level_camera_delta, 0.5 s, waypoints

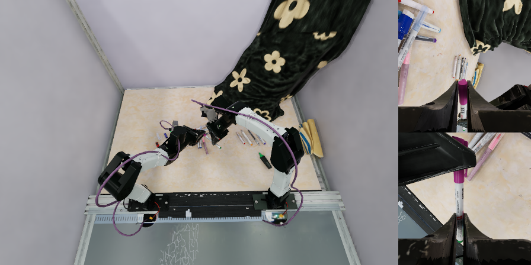R 46 832 428, -49 87 -3, 65 38 66, 9. L -13 839 485, 49 40 77, 27 -91 30, 12. Camera 963, -3 87 50, 100 3 0

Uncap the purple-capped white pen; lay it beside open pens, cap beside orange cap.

R521499479501500501491 L475495525501503498488
